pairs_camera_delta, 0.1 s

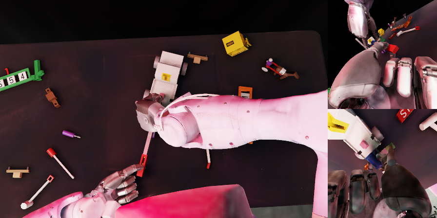R -22 6 890, 14 -29 95, 97 24 -7, 23, tips -51 -72 198, -47 -105 199, -28 -75 101, -8 -76 93, 11 -84 84. L -64 172 856, 86 -51 -6, 22 27 94, 10, tips -43 86 191, -43 104 190, -28 79 97, -7 80 91, 12 87 82. Camera 946, 0 -20 -98

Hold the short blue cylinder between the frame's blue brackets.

R: rotation rx=+0.1 ry=+0.0 rz=+0.0 grip=-23 thumb thumb_x=+0 thumb_y=+0 thumb_z=+0 | L: position x=+0 y=+2 z=+0 rotation rx=-0.2 ry=+0.1 rz=+0.1 grip=-10 thumb thumb_x=+0 thumb_y=-1 thumb_z=+0 index index_x=+0 index_y=+0 index_z=+0 middle middle_x=+0 middle_y=+0 middle_z=+0 ring ring_x=+0 ring_y=+0 ring_z=+0
